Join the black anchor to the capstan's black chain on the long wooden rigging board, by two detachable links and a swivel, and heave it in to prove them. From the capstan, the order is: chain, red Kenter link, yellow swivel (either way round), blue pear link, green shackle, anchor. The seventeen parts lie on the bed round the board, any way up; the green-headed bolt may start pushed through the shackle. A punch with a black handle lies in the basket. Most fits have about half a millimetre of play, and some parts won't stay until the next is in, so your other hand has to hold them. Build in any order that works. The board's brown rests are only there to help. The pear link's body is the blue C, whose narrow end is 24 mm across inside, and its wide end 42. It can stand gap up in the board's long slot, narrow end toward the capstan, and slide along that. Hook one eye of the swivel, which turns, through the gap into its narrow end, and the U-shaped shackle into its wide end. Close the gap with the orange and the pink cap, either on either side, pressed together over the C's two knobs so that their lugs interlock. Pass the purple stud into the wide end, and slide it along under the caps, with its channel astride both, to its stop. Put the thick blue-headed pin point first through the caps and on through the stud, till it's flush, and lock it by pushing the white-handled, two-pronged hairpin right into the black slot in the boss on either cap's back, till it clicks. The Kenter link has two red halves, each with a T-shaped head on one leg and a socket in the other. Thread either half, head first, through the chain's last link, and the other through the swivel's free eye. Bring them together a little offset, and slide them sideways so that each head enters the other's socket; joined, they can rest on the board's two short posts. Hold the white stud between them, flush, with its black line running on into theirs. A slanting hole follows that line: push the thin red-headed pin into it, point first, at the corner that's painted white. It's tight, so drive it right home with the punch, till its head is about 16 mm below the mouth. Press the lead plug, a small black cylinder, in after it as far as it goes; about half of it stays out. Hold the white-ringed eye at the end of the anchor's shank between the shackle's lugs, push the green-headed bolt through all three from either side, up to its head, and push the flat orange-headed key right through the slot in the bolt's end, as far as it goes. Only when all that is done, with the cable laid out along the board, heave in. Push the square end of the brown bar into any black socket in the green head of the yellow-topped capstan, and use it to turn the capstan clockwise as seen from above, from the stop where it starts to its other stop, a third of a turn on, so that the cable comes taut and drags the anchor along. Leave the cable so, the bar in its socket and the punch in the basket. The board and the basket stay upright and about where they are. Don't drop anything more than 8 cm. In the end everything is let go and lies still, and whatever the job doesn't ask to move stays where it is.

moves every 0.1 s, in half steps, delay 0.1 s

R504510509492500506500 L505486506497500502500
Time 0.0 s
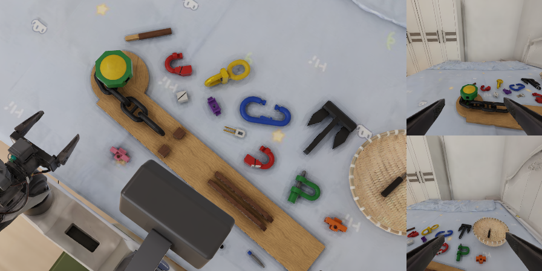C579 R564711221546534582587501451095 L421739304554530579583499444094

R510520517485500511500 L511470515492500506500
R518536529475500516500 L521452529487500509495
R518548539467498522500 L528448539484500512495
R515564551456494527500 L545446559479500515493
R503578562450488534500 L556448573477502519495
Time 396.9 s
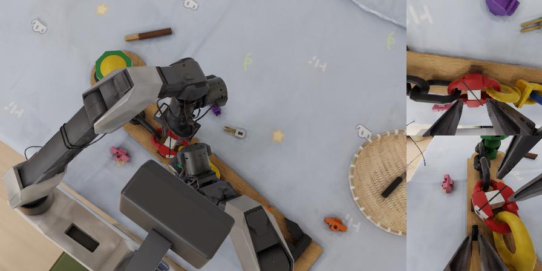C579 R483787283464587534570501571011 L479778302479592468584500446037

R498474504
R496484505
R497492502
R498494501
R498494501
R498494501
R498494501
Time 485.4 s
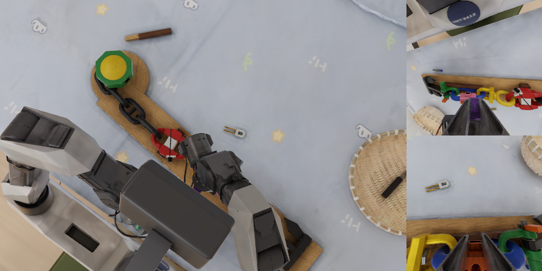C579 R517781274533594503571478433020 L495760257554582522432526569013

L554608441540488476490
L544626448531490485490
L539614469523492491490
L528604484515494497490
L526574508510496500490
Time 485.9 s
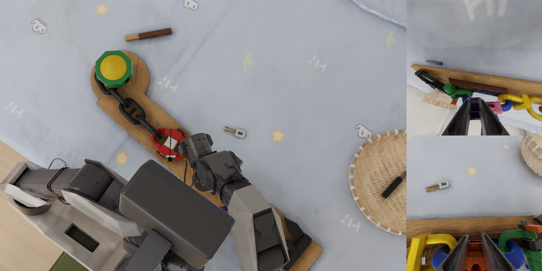C579 R517781274533594503571478433020 L506780248562567541430523568013

L527550520
L517526517
L506512508
L500506500
hold
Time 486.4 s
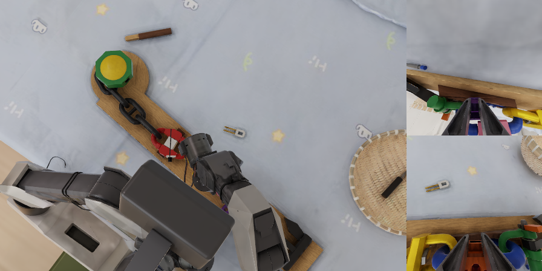C579 R517781274533594503571478433020 L509786252561566544429521567013

hold
hold
hold
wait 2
L497498502
L495496504
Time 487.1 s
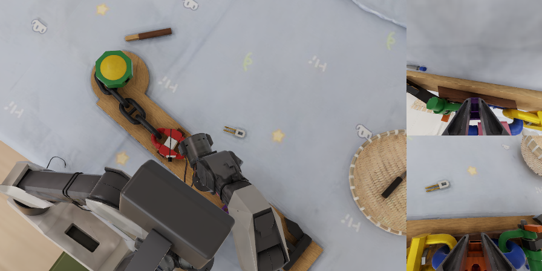C579 R517781274533594503571478433020 L509786251561566544429521567013

L495496504
L495498504
L497498502
hold
hold
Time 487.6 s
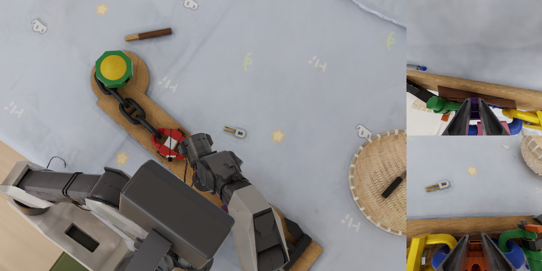C579 R517781274533594503571478433020 L509786252561566544429521567013

hold
hold
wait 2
L505498504
L510498507
L511496509497500500490
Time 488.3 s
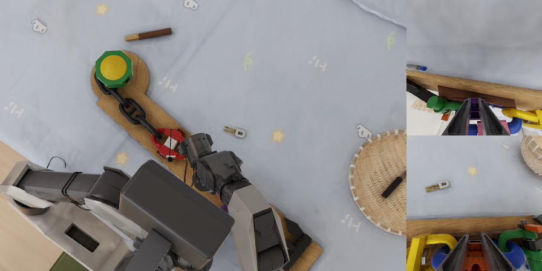C579 R517781274533594503571478433020 L509786252562566543430521568013

L513496511
L515496514
L512498513
L511498512
L512498513
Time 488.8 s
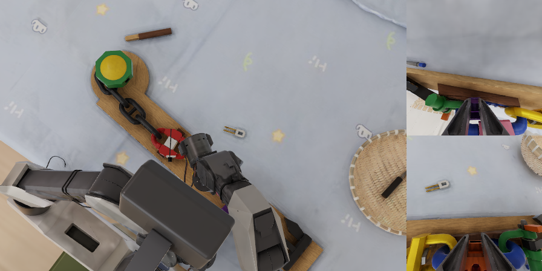C579 R517781274533594503571478433020 L511786254562567542430521568013

L513498511
L511498512
L513498511
L511498512
L511498512
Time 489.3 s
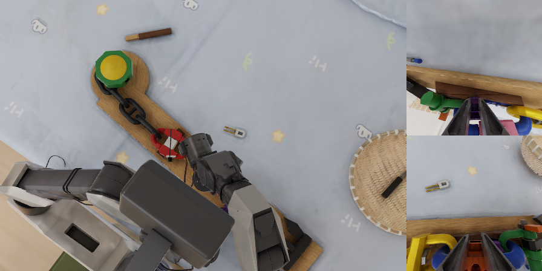C579 R517781274533594503571478433020 L513786256561567542430521568013

L512498513
L513496511499498498490
L509496509
L505498504
L504498502
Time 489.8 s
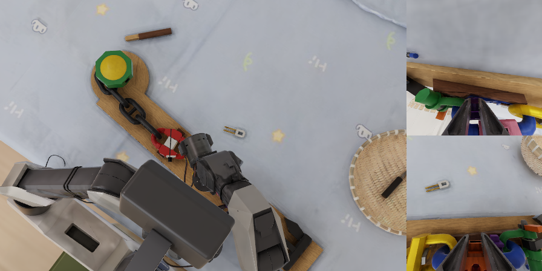C579 R517781274533594503571478433020 L515785257562567542430522568013

hold
L504498502
hold
hold
hold
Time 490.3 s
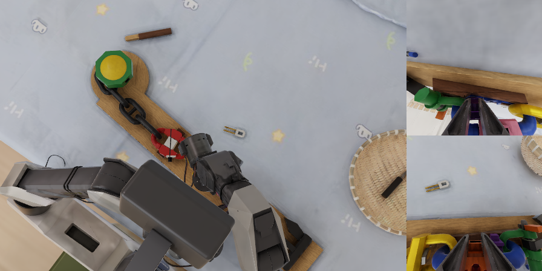C579 R517781274533594503571478433020 L515785258561567542430522568013

hold
L500498503
L500498507497498500490
L498496504
L494494502
L493494500
L494494502
L497496502
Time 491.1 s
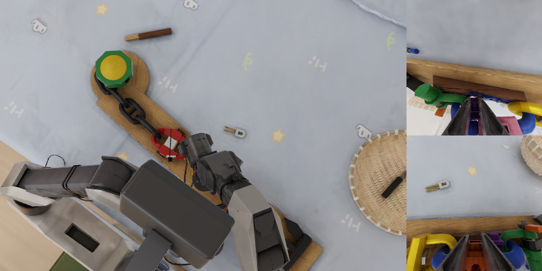C579 R517781274533594504571478433020 L515784258561567542429523567013

L498496504
hold
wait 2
R500500500500502500514
R499500498500500500509
R498500501500500500506
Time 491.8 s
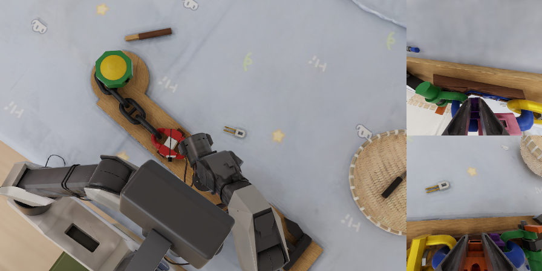C579 R517780274533594504571478433029 L515784259561567542429523567013

R500500500
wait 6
L498500504496498505490
L498500507493498510490
L499498508495500506490
L497498510
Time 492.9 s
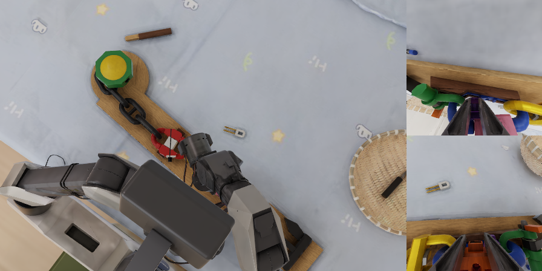C579 R517780274533594504571478433029 L513784259558571541428522566013

L493502508
L491504509
L493504508
L493502508
L493502508
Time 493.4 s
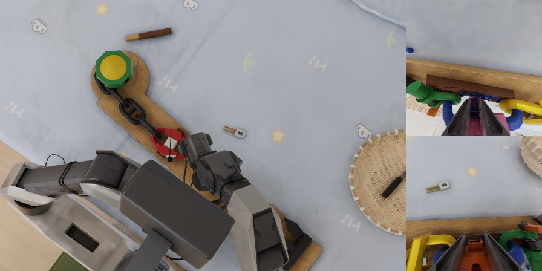C579 R517780274533594504571478433029 L512784261558571540427522565013

L493502508
L491502509
L491502509
L493504508
L493504508
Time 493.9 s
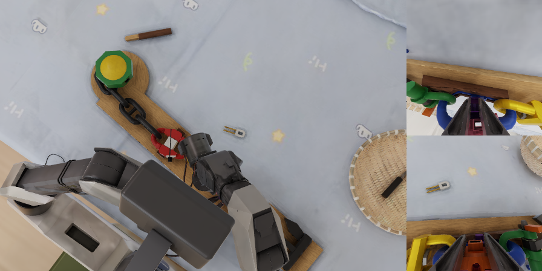C579 R517780274533594504571478433029 L510785263558571540427522565013

L493504508
L493502508
L496502505
L498502504
hold
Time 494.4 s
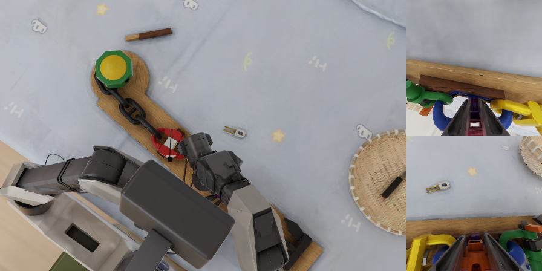C579 R517780274533594504571478433029 L509785264558571540428523565013

L498502504
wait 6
R499502498500500500514 L500500500500500500514
R499500498500500500514 L500500500500500500510
R500500500500500500508 L500500500500500500507
L501498494
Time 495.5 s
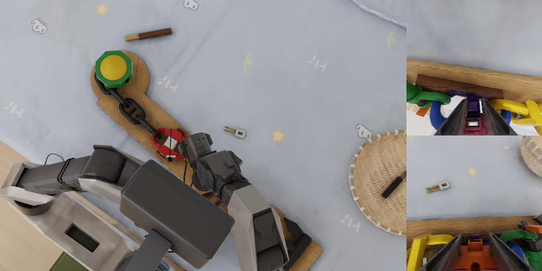C579 R517780274533594504571478433042 L508785265558571540427522565023

L501500494
L502500496
hold
R504500502 L498500494
R506502505 L496498491
R502490503 L489492488
R497476502 L482486486
R490464503 L478474484
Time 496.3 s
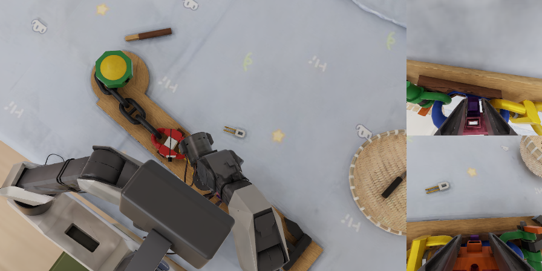C579 R518779274534594503570477433042 L507784263558571541427522565023

R482460503 L477468482
R482464503 L480470483
R484470502 L482474486
R491484501 L490484493
R496496501 L496494495
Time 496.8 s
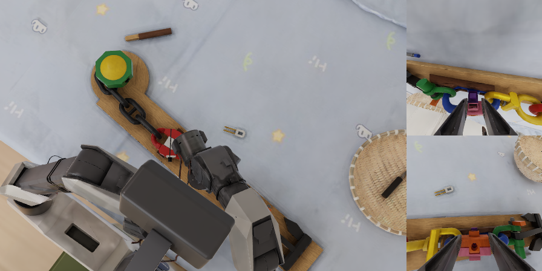C579 R515771274533594504571478433042 L502778260558571540427522565023

L499498498
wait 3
L485490503496494498500
L470480507493490498500
L452466515486484495500
L440456524480476493500
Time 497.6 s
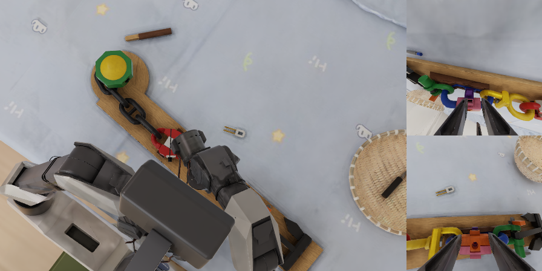C579 R515771274533594504571478433042 L494775262555573541421529555023

L434448538473464490500
L434444548469456488500
L432442557465450486500
L432442560461446484500
L437442563463444483500
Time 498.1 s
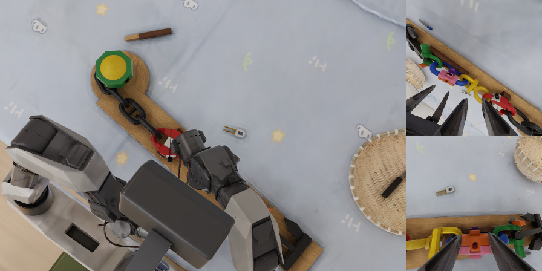C579 R515771274533594504571478433042 L478764272546580539412546511023

L441444565464442482500
L443450564464440482500
L444452563466440480500
L452454563469440481500
L453456561469438481500
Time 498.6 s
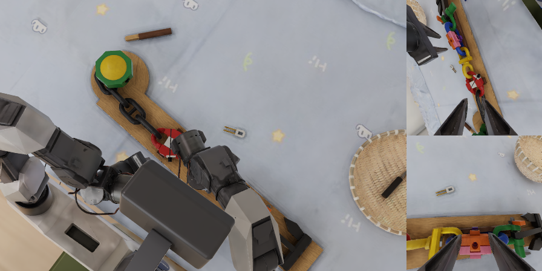C579 R515771274533594504571478433042 L463754287537586536429551451023

L455460560469436481500
L458462561471436481500
L461466558471434481500
L464470556473434483500
L467472556475434483500
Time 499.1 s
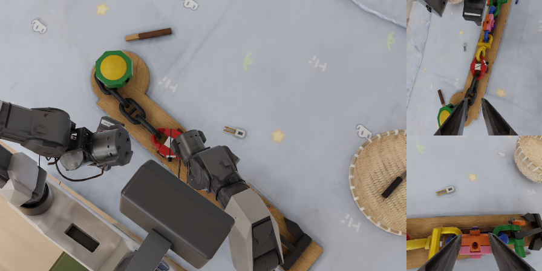C579 R515771274533594504571478433042 L452747301530591529482535408023

L471474556477434482500
L476480552477432482500
L479484550477432485500
L487488547479436488500
L493492545482440489500
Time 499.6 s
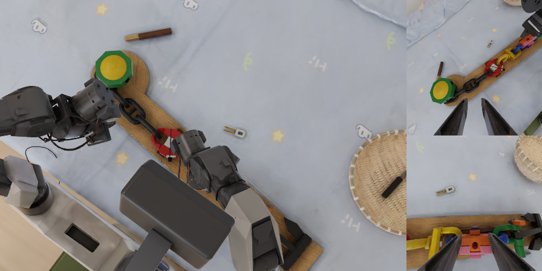C579 R515771274533594504571478433042 L448742311528593525541512410023

L504502536483452490500
L512506533487458492500
L522512526489468495500
L530516520492478496500
L521512512495490496500
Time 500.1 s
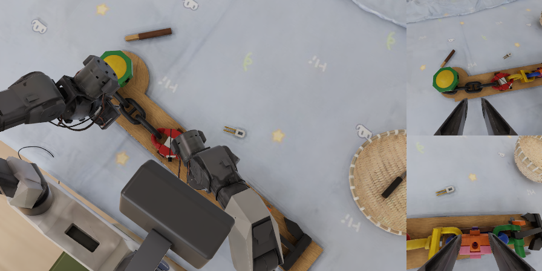C579 R515771274533594504571478433042 L451744317526594524566501425023

L511506505
L505500504
L502500503
L502500503
L502500503
hold
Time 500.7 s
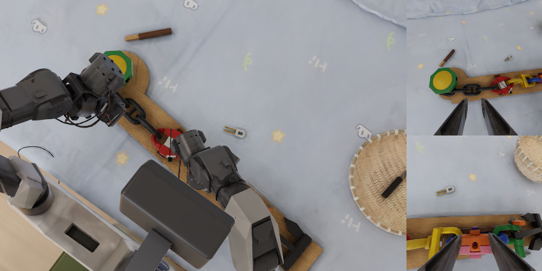C579 R515771274533594504571478433042 L452745318526594523567499426023

hold
R502490489503508500500
R505480476504518502500
R510474466507528502500
R512472459511536502500
R514478448512544503494
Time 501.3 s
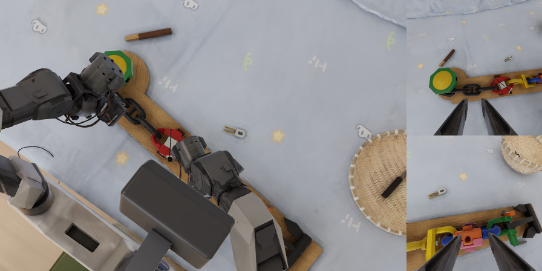C579 R516769268534594501556481419042 L452745318526594523567499426023

R516482441514550505494
R520488433515556504494
R521492430517562503500
R520502429517564503494
R521510430517564503500
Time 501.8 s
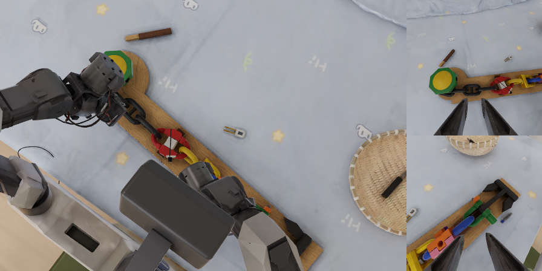C579 R520768252531595497504496400033 L452745318526594523567499426023

R521518430516564501494
R520524433516564501500
R520530439513558501500
R519534444510554500500
R516538454509548499495
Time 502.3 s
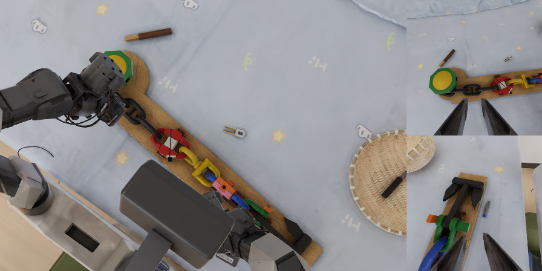C579 R524776235528596493446510416026 L452745318526594523567499426023

R514538462506540498495
R510536473504530499500
R509536481504522499500
R505522489502512499500
R504510492
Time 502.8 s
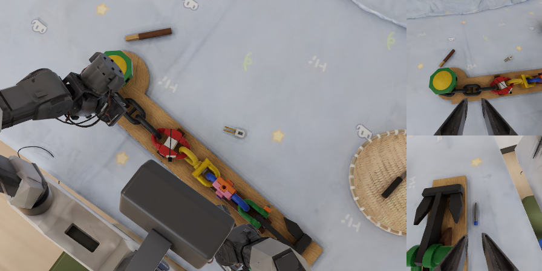C579 R526783230527596492431514429022 L452745318526594523567499426023

hold
hold
hold
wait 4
R504514499
R510528497
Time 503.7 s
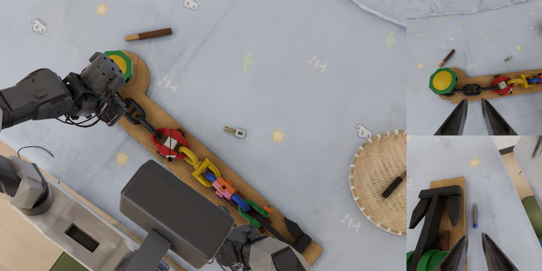C579 R526784230527596492430514430022 L452745318526594523567499426023

R512534493
R510532490496498498500
R509526491
R506520495
R506516498
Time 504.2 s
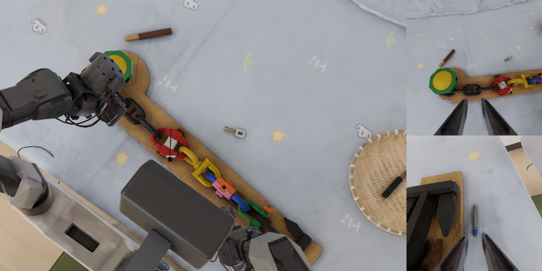C579 R528792229527596491430513430022 L452745318526594523567499426023

R506514498
R506514495
R505514496
R505514496
R503508498
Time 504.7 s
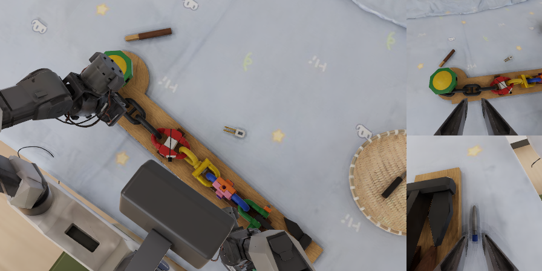C579 R529795229527596491430513430022 L452745318526594523567499426023

hold
hold
hold
R501500504
R502500506
R501502504
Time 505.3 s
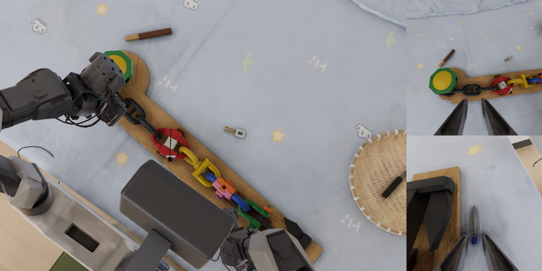C579 R530795228528596490431513429022 L452745318526594523567499426023

R499500506
R499500506
R499500506
R499500506
hold
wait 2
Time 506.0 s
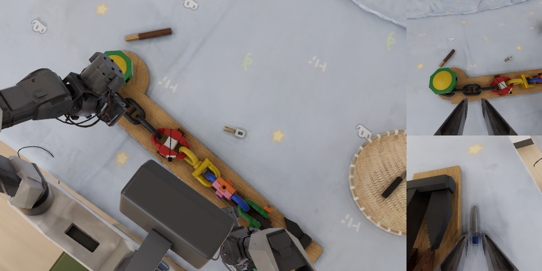C579 R530795229528596491431513429022 L452745318526594523567499426023

hold
R500500500500500500478
R500500500500500500478
R500500500500500500491
R500500500500500500492
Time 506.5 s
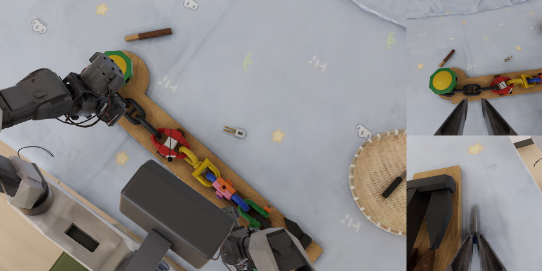C579 R530795229528596491431513429009 L452745318526594523567499426023

R500500500500500500492
hold
R500488500
R499476498
R498462501
R495454504
R496456505
R496462505
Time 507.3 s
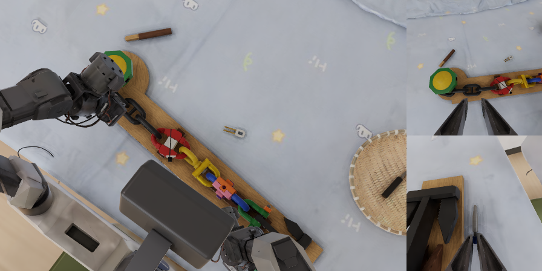C579 R530787228528595489431512429009 L452745318526594523567499426023

R496478505
R495490504
R497496500
hold
hold
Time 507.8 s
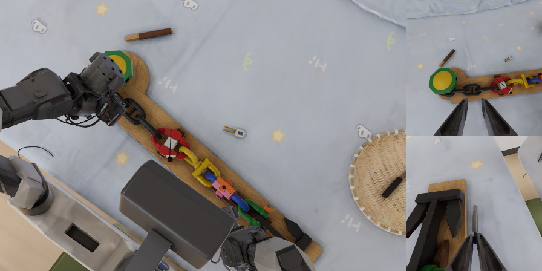C579 R529785229528596490431513429009 L452745318526594523567499426023

R494486509500500510492
R490476517496498518492
R489464535494498529492
R486458545493496538492
R482452560497496547492
R477450567497494554492
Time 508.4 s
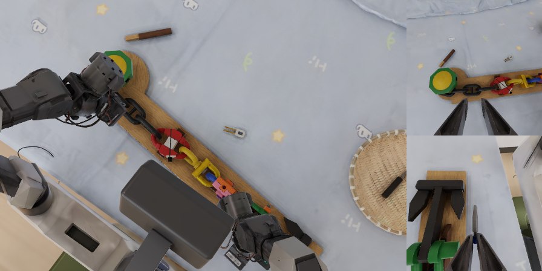C579 R524777236499599483436486425009 L452745318526594523567499426023

R475448575506494560492
R475448580512492563492
R477454577519490563493
R477462577523492562493
R477468574530492558493
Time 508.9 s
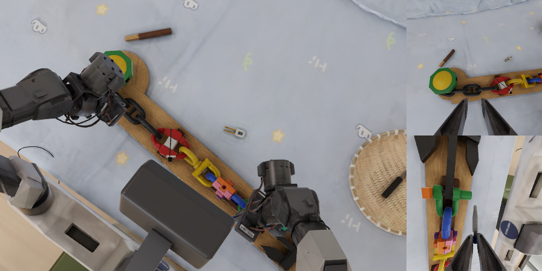C579 R516763254445583492460465415008 L452745318526594523567499426023

R477474574536492556493
R480480567538494549493
R482488560536496543493
R484500549533498535493
R488512538528500529493
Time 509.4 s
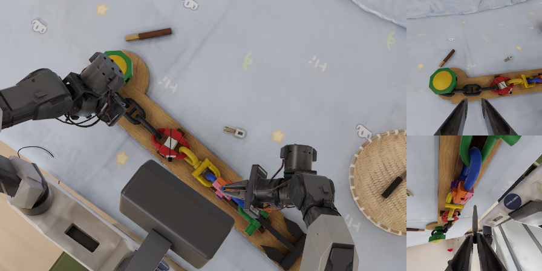C579 R510756271415551512478485404008 L452745318526594523567499426023

R496532515515500517493
R505550496
R505536494
R502516496
R500504500
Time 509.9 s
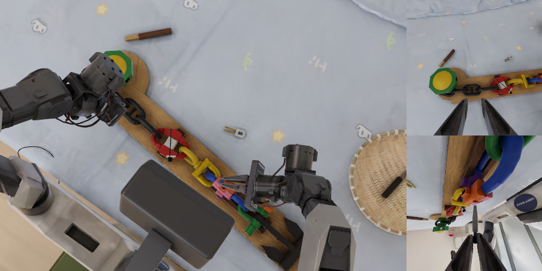C579 R510762273411544514479489403008 L452745318526594523567499426023

hold
hold
R500506497
R503512498
R502512496
R502514496
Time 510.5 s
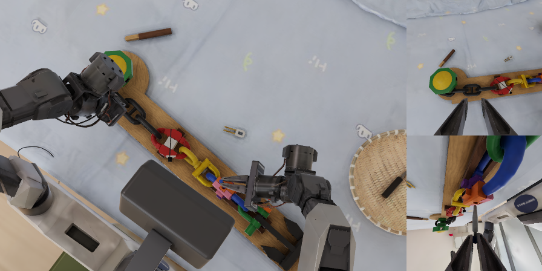C579 R510763273411544515479490403008 L452745318526594523567499426023

R502516496
R503512498
R502514496
R502516496
R502514496
